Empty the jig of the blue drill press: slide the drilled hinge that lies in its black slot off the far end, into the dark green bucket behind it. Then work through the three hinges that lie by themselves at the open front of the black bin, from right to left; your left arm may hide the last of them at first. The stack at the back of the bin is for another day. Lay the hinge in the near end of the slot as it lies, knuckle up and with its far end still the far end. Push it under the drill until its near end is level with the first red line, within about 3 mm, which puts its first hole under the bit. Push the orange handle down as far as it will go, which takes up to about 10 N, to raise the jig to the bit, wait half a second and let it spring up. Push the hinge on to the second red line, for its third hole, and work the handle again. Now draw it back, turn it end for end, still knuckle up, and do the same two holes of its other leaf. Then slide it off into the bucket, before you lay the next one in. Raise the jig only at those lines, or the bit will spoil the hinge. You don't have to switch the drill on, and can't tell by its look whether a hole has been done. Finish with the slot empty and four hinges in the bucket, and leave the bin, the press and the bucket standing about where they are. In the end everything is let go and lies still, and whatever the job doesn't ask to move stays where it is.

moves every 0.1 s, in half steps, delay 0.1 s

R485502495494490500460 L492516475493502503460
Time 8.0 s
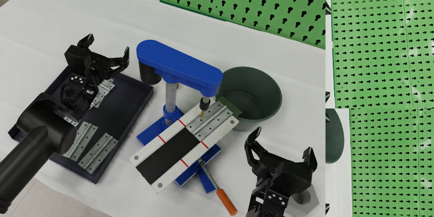C558 R571636321543504590590502457105e509635192 L464633394537490593593510464106e400633267

R470504488489482500460 L486532449483504507460
R468504485488480498460e551494454 L481538441481504507460
R466508486487480499460e566490450 L481538441482506509460e430498470
R466508486484478498460 L480540439482506509460e425494474
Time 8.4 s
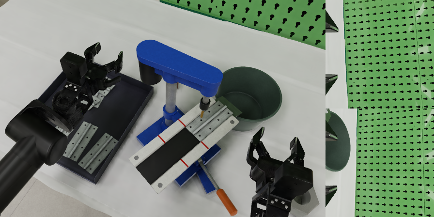C558 R565636319532510594595500468060e514635187 L461638385539502592592509461060e394634260

R464506486487478499460 L483538440483506511470
R464504486487478501460e550484469 L486540437481506507485
R464506486487478501473e555482470 L481538436481506507495
R469506487486480497489 L479538442482504509500
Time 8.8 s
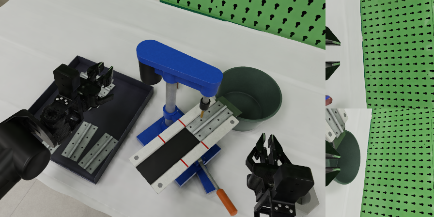C558 R558637316517520597599498483005e524632180 L458645373542516589590508456025e383633254

R464508486487480499500 L481538441482504509500
R462504485487478499500 L480538439481504507500
R466504486487480499500 L480536444481504507500
R469504487487480499500 L479536442482506509500e462486476
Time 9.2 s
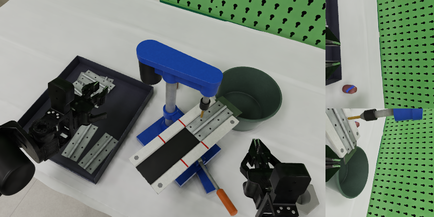C558 R551639313503529596600496498000e531629177 L455653361544530585588507452024e376632248

R465502488487478501500 L480536439482506509500e462486476
R468500489489478500500 L481538443482504509500
R468500489488478498500 L481538443481504507500
R467502487487478499500 L480538439481504507500
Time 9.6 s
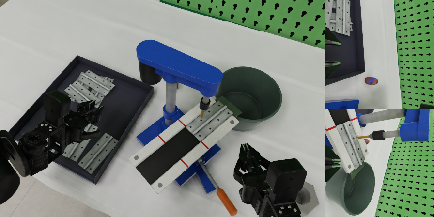C558 R545640311488538592599497514000e538626176 L451660350544543578585506448024e370630243

R470500488489480500500 L479536442482504509500
R469502487488480498500 L481536441482506509500
R467504487487478499500 L480534444481506507500
R470500488489480500500 L480534445483504507500
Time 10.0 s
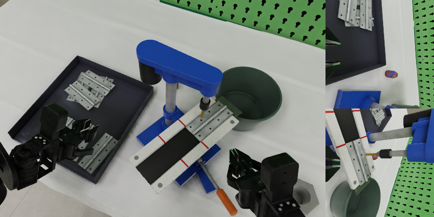C558 R538641308475546585596499529000e544623177 L448667338544556570583503445024e366628238

R483498494493490499500 L488520466490502506500
R493500499 L491518471491502506500
L491514473493502503500
L489518472491502504500
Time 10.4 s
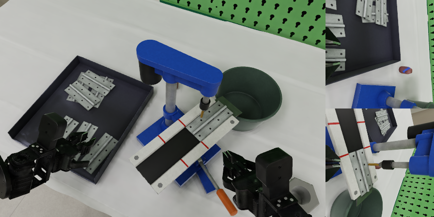C558 R535641306469550581594500535000e547621179 L446671330543563565582502443024e364626236

L491514478493502503500
L493510483494502502500
L494510485
L494510485496502501500
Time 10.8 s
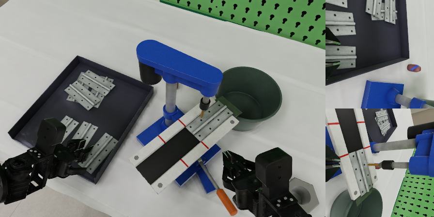C558 R535641307469550581594500535000e547621179 L444674326543566561582501442024e363625234

L494510485494502502500
L497508486
L496506491497500503500
L497504493
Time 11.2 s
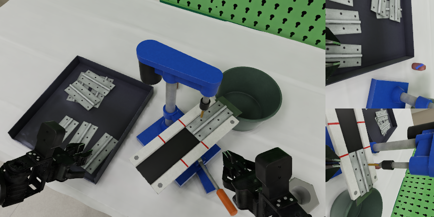C558 R535641307469550581594500535000e547621179 L443676324542569559581500441024e362625233

hold
hold
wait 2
R478506520506492504500 L504508500499500498494
R455512539514484507500 L505516502499500498494
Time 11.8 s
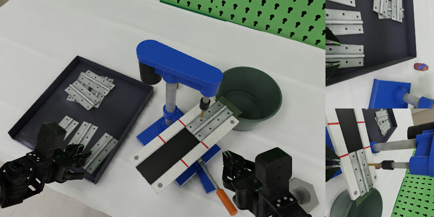C558 R534641307468549581593500536000e547621179 L443676323542569559581500442023e362625233

R446516543512482508500 L505520502
R446516543511482506500 L506520504
R446512548514480507500 L508520503
R449514544514482507500 L508518503
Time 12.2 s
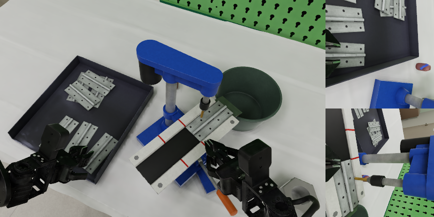C558 R524644316456540580588500548000e544624186 L444680324542569558581500442019e363626234

R455520539511484506500 L508522503500498500500
R458526536509486507500 L509526505
R477532522506492504500 L507518501
R490534508 L503506501
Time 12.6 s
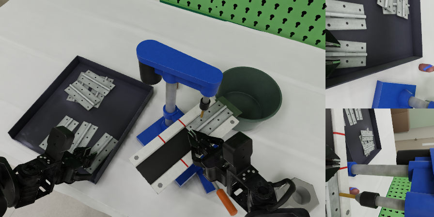C558 R515648323446531578582500557000e541626194 L446684325542569559582500442019e365627234

R521522520
R541506538
R556500549
R557500550
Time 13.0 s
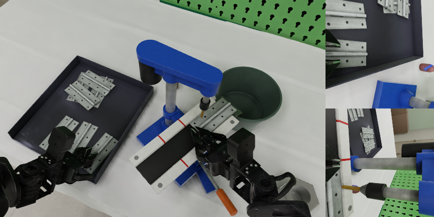C558 R520651329444530577581500558000e540625200 L446684325542569559582500442019e365627235

R559500550
R559500550
R537492511
R513484473
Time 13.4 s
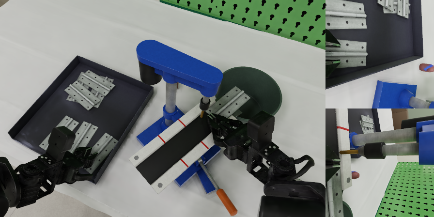C558 R531651337445530578581500558000e542622209 L446684325542569559582500442019e365627235

R513482445
R522482435
R524484441
R519492439495502498500
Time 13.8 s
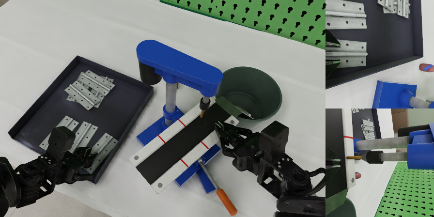C558 R534647328445530578582500558000e546622200 L446684325542569559582500442019e365627235

R516498431491504495500
R515500440494504496500
R509512441489508494500
R506524433481512490500
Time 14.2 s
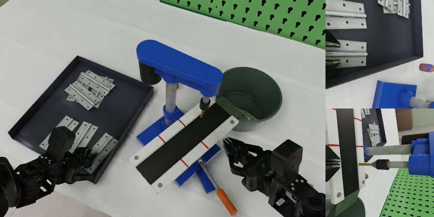C558 R537646316449536578583500555000e549620188 L446684325542569559582500442019e365627235

R500520442486508493500
R500522442486508493500
R502528435481512490500
R500524442483508490500
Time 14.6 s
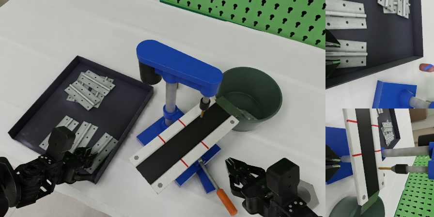C558 R538651304457548576588501548000e551618177 L446684325542569559582500442019e365627235

R498522447484508491500
R501522450484510493500
R499520455487506494500
R500516463489506494500
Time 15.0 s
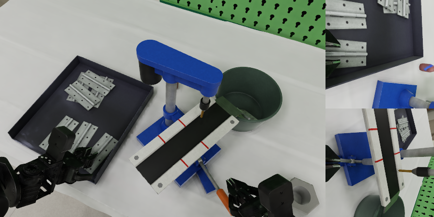C558 R539656294466560573591501542000e551615169 L446684325542569559582500442019e365627235

R501508480494504496500
R498510490
R501516493
R501522493
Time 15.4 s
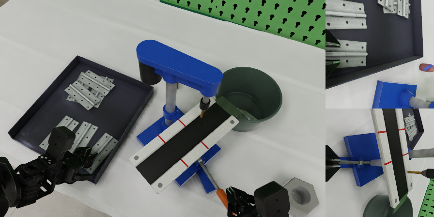C558 R539658290469563571591500540000e551614167 L446684325542569559582500442019e365627235

R500520494497500499500
R497518493
R498516494
R498516494498502501500
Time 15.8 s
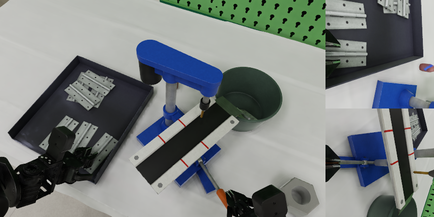C558 R539661289469564571592500540000e551614166 L446684325542569559582500442019e365627235

R499512496
R499508496
R499504498
hold
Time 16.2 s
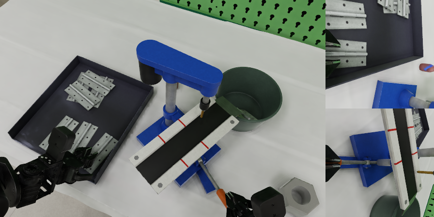C558 R539663288470564571592500539000e550614166 L446684325542569559582500442019e365627235

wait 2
L503506501
L504512505
L504514505
L504514505
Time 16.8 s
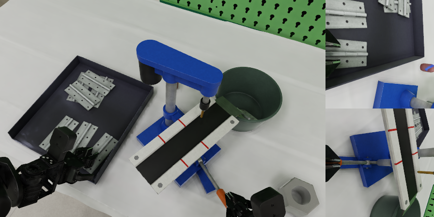C558 R539663288470564571592500539000e550615166 L446686325542569559582500442019e366627235

L504512505
L503510501
L503508501
L502506499500500500481
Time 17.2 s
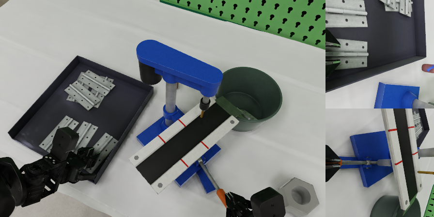C558 R539663288470564571592500539000e550615165 L447688326542569559582500442019e366628236

L499506498500500500481
L499506496498500501490
L499506496498500501493
L499504496498500501493
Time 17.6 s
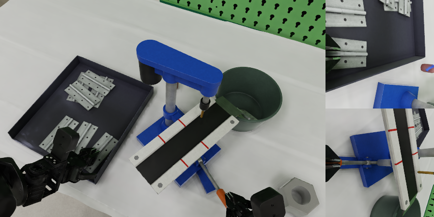C558 R539663288470564570592500539000e550615165 L447688327542569559582500442008e367628236

L498506494498500501493
L498504494
L499504496
L499504496
L499504496
L499490496
L499476496
L501438502
L504402509
L520390512506500498493
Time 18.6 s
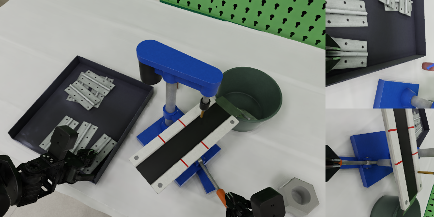C558 R539663288470564570592500539000e550615165 L447682324541571557581499442008e367628236

L534396510506502498493
L556402506505504496493
L568406507507502495493
L578408506507504495493
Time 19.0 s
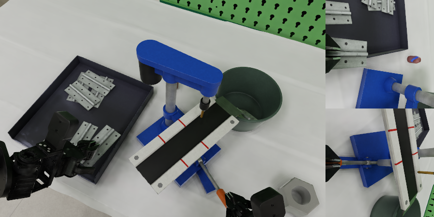C558 R539663288470564570592500539000e550615165 L453665323541572556580500441008e374631240

L580408500505504496493
L580410500506504493493e597518549
L582412500506506493493e562504574
L568440492506506498493
